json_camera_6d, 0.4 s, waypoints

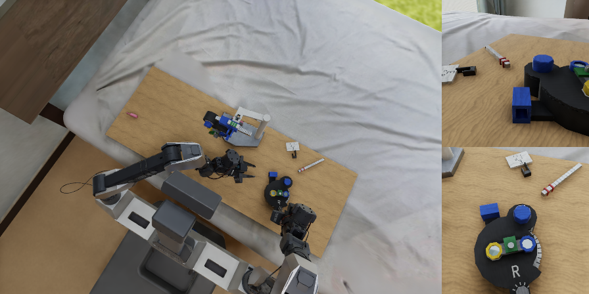R 250 249 1001, 10 -20 98, 97 26 -5, 33. L 145 112 1162, 86 17 48, -6 97 -23, 40. Camera 1229, 0 -23 -97
{"right": {"position": [0.250, 0.249, 1.001], "rotation": [0.238, -0.947, -0.215, 0.965, 0.255, -0.053], "gripper": 0.033}, "left": {"position": [0.145, 0.112, 1.162], "rotation": [0.505, -0.172, -0.846, -0.064, 0.970, -0.235], "gripper": 0.040}}

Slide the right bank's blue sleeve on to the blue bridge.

{"right": {"position": [0.249, 0.249, 1.001], "rotation": [0.239, -0.947, -0.215, 0.965, 0.256, -0.051], "gripper": 0.032}, "left": {"position": [0.228, 0.126, 1.192], "rotation": [0.501, -0.160, -0.851, -0.074, 0.971, -0.225], "gripper": 0.042}}
